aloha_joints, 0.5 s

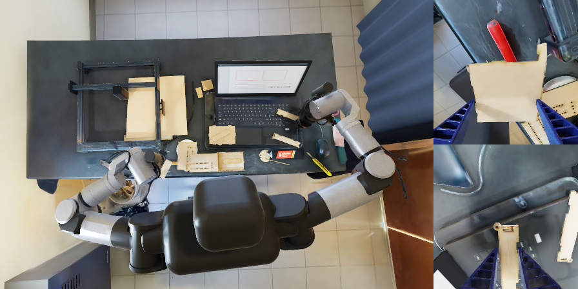R joints -48 -87 54 -92 -93 67 46, 352 -411 90, 1 0 -100, -88 48 -1, 28. L joints -23 70 -27 -142 69 97 -31, 208 236 100, 0 1 -100, 83 -56 -1, 82. Camera 175 -14 1234, 9 -1 -100, -13 -99 0
[-0.396, 1.214, -0.463, -2.475, 1.199, 1.689, -0.549, 0.79, -0.835, -1.525, 0.942, -1.614, -1.622, 1.171, 0.808, 0.27]

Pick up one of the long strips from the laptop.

[-0.653, 1.004, -0.715, -2.476, 1.140, 1.792, -0.964, 0.40, -0.835, -1.525, 0.941, -1.614, -1.622, 1.171, 0.808, 0.00]
